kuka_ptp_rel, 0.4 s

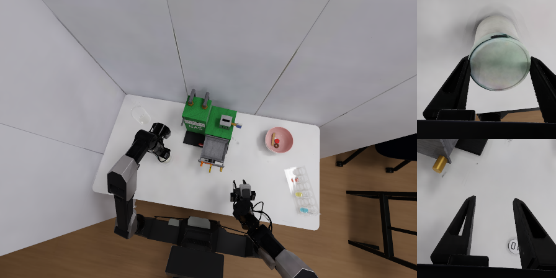R joints 47 85 -31 -17 -28 18, 280 -153 136, 81 18 -56, 23 -97 1, 38. L joints -13 128 -112 74 0 -1, 363 246 82, -4 0 -100, -22 -98 1, 62. Camera 235 -16 952, 27 4 -96, 16 -99 0

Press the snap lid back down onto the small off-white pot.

R: GRIP(38.1)
L: PTP_REL {A1 0.02, A2 -4.53, A3 9.40, A4 -7.34, A5 -0.28, A6 0.12}
L: GRIP(45.4)
